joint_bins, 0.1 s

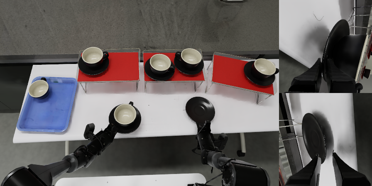R joints -10 88 -10 1 -38 91, 292 -349 45, 79 -16 -59, -58 12 -81, 22. L joints -38 90 -22 -1 -28 -91, 276 76 78, 65 -49 -58, 46 -35 82, 7. Camera 1 0 936, 48 -5 -88, -4 -100 3

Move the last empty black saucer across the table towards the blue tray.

128 132 125 129 127 128 59 126 123 118 126 143 130 0
